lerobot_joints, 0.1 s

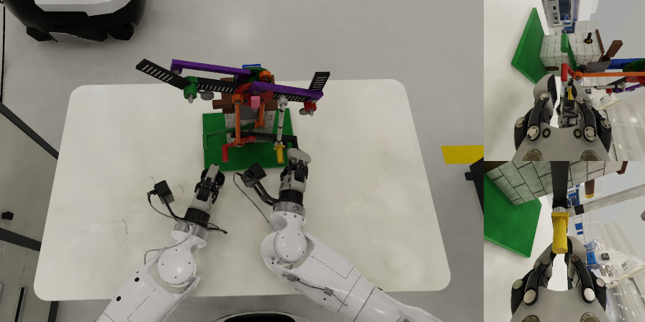R joints 110 82 -146 -72 -148 26 60, 546 -106 78, 97 -24 -8, 0 -31 95, 14. L joints 80 -59 -40 -88 -27 -14 23, 511 101 83, 94 -35 -2, 1 -5 100, 27. Camera 186 53 897, 39 -2 -92, -6 -100 0
{"right_j1.pos": 109.9, "right_j2.pos": 82.0, "right_j3.pos": -146.0, "right_j4.pos": -72.0, "right_j5.pos": -147.9, "right_j6.pos": 25.7, "right_j7.pos": 59.8, "right_grip.pos": 11, "left_j1.pos": 79.8, "left_j2.pos": -58.8, "left_j3.pos": -40.1, "left_j4.pos": -88.1, "left_j5.pos": -26.9, "left_j6.pos": -14.0, "left_j7.pos": 22.7, "left_grip.pos": 21}

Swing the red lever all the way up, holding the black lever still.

{"right_j1.pos": 109.6, "right_j2.pos": 82.0, "right_j3.pos": -146.1, "right_j4.pos": -71.9, "right_j5.pos": -147.5, "right_j6.pos": 25.6, "right_j7.pos": 59.6, "right_grip.pos": 6, "left_j1.pos": 81.4, "left_j2.pos": -62.7, "left_j3.pos": -40.2, "left_j4.pos": -88.0, "left_j5.pos": -24.1, "left_j6.pos": -13.5, "left_j7.pos": 26.4, "left_grip.pos": 21}
